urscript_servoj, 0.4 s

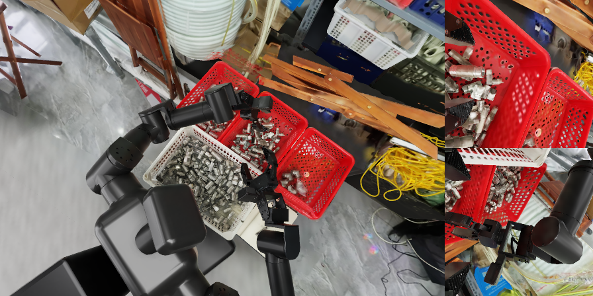R joints -32 -52 48 -132 -4 16 27, 403 50 250, 34 88 -33, 73 -2 69, 78. L joints -35 25 -27 -99 0 68 -48, 570 132 91, 42 -48 -77, -74 -67 1, 43. Camera 198 -39 1254, 12 16 -98, 80 -60 0
servoj([-0.5508, -0.9119, 0.8432, -2.3073, -0.0650, 0.2714, 0.4688]) # right
rq_move(14) # right
servoj([-0.6162, 0.4449, -0.4645, -1.7255, 0.0005, 1.1948, -0.8319]) # left
rq_move(121) # left

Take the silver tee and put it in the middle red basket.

rq_move(13) # right
servoj([-0.6725, 0.5147, -0.4438, -1.8818, 0.0237, 1.3584, -0.9016]) # left
rq_move(118) # left
